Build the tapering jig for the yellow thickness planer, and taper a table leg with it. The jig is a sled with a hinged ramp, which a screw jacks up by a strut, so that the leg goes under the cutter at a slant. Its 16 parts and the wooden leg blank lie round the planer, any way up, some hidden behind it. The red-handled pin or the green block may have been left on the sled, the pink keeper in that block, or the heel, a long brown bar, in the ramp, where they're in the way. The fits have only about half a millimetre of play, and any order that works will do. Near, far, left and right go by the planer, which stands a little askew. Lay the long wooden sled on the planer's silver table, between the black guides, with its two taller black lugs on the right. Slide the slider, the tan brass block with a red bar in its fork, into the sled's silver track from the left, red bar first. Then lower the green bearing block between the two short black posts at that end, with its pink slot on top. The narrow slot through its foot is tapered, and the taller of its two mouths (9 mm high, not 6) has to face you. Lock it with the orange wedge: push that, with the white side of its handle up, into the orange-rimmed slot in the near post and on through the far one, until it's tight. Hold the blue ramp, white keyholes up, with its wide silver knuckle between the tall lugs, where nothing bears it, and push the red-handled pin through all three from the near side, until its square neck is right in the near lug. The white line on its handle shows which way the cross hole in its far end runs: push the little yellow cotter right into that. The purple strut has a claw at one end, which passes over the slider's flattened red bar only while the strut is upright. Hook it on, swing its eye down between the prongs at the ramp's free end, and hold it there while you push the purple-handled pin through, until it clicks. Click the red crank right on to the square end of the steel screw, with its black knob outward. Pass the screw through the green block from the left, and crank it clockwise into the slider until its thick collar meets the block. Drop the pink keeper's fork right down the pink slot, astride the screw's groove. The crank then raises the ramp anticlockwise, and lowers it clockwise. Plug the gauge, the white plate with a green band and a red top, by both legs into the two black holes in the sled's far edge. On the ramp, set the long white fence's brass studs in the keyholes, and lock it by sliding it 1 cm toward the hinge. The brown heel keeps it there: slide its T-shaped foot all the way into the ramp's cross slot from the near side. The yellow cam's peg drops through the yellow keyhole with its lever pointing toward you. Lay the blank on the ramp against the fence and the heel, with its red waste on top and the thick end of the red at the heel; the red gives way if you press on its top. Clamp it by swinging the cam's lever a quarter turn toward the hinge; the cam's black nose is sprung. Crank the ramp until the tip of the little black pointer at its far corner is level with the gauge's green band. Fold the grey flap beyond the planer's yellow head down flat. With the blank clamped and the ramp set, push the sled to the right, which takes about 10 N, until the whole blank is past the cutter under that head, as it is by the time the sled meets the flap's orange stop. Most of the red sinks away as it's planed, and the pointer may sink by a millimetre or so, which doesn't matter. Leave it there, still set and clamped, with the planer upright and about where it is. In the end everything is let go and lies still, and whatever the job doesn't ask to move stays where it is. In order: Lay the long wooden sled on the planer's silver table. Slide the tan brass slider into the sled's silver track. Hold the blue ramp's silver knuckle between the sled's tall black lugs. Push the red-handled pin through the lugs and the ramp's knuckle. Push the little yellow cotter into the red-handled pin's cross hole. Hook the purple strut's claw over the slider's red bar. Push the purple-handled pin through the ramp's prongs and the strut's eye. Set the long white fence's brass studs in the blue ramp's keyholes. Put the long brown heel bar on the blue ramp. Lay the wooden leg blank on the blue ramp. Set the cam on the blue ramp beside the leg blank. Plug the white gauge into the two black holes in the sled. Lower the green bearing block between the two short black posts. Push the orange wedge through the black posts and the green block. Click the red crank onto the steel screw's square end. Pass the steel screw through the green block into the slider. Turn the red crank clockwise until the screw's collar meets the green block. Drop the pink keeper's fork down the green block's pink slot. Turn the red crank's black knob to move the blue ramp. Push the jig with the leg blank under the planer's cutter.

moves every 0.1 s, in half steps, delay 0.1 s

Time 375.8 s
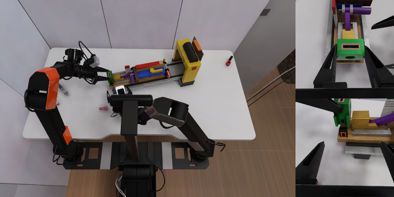C562 R466702373466527590594508533097 L458693388584550519523498403044

L500508500499500498490
L500508500
L501508502
L501508502
L500508500
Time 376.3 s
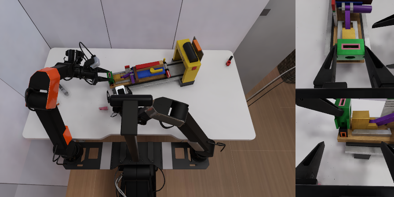C562 R466702373466527590594508533097 L458695388585550519524497403044

L500510500
L500514500
L500516500
L500516500
